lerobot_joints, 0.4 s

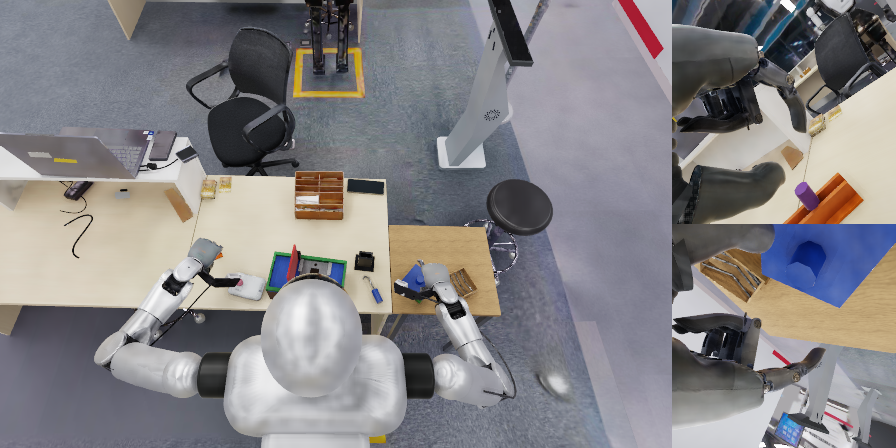R joints 0 -38 16 -100 52 19 10, 385 -352 96, 14 -7 -99, 99 8 14, 97, tips 54 88 122, 46 202 105, 15 109 55, -1 115 59, -24 114 57. L joints -21 57 -34 -97 -55 -15 -2, 429 384 166, 36 26 -90, -86 47 -21, 34, tips 42 -119 94, 44 -150 129, 17 -105 64, 1 -110 63, -23 -110 63. Camera -118 -38 1402, 48 0 -88, 1 -100 0
{"right_j1.pos": 0.0, "right_j2.pos": -37.8, "right_j3.pos": 15.6, "right_j4.pos": -99.8, "right_j5.pos": 52.2, "right_j6.pos": 19.3, "right_j7.pos": 10.4, "right_grip.pos": 100, "right_thumb_x.pos": 53.7, "right_thumb_y.pos": 87.8, "right_thumb_z.pos": 122.0, "right_index_x.pos": 46.0, "right_index_y.pos": 201.9, "right_index_z.pos": 104.6, "right_middle_x.pos": 15.3, "right_middle_y.pos": 109.0, "right_middle_z.pos": 54.7, "right_ring_x.pos": -0.7, "right_ring_y.pos": 115.4, "right_ring_z.pos": 59.2, "right_little_x.pos": -24.4, "right_little_y.pos": 113.9, "right_little_z.pos": 57.3, "left_j1.pos": -21.2, "left_j2.pos": 56.5, "left_j3.pos": -34.4, "left_j4.pos": -97.3, "left_j5.pos": -54.8, "left_j6.pos": -15.3, "left_j7.pos": -2.1, "left_grip.pos": 37, "left_thumb_x.pos": 42.0, "left_thumb_y.pos": -119.0, "left_thumb_z.pos": 93.8, "left_index_x.pos": 44.2, "left_index_y.pos": -150.2, "left_index_z.pos": 129.0, "left_middle_x.pos": 16.8, "left_middle_y.pos": -105.1, "left_middle_z.pos": 63.9, "left_ring_x.pos": 1.1, "left_ring_y.pos": -109.8, "left_ring_z.pos": 63.3, "left_little_x.pos": -22.5, "left_little_y.pos": -110.0, "left_little_z.pos": 62.6}

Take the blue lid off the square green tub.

{"right_j1.pos": -0.4, "right_j2.pos": -37.6, "right_j3.pos": 16.0, "right_j4.pos": -99.0, "right_j5.pos": 52.4, "right_j6.pos": 18.8, "right_j7.pos": 10.2, "right_grip.pos": 75, "right_thumb_x.pos": 52.2, "right_thumb_y.pos": 97.4, "right_thumb_z.pos": 120.0, "right_index_x.pos": 45.0, "right_index_y.pos": 192.4, "right_index_z.pos": 110.2, "right_middle_x.pos": 15.3, "right_middle_y.pos": 109.0, "right_middle_z.pos": 54.7, "right_ring_x.pos": -0.7, "right_ring_y.pos": 115.4, "right_ring_z.pos": 59.2, "right_little_x.pos": -24.4, "right_little_y.pos": 113.9, "right_little_z.pos": 57.2, "left_j1.pos": -21.2, "left_j2.pos": 56.5, "left_j3.pos": -34.4, "left_j4.pos": -97.3, "left_j5.pos": -54.8, "left_j6.pos": -15.3, "left_j7.pos": -2.1, "left_grip.pos": 44, "left_thumb_x.pos": 41.8, "left_thumb_y.pos": -119.5, "left_thumb_z.pos": 93.0, "left_index_x.pos": 44.2, "left_index_y.pos": -150.1, "left_index_z.pos": 128.9, "left_middle_x.pos": 16.8, "left_middle_y.pos": -105.1, "left_middle_z.pos": 63.9, "left_ring_x.pos": 1.1, "left_ring_y.pos": -109.8, "left_ring_z.pos": 63.2, "left_little_x.pos": -22.5, "left_little_y.pos": -110.0, "left_little_z.pos": 62.6}
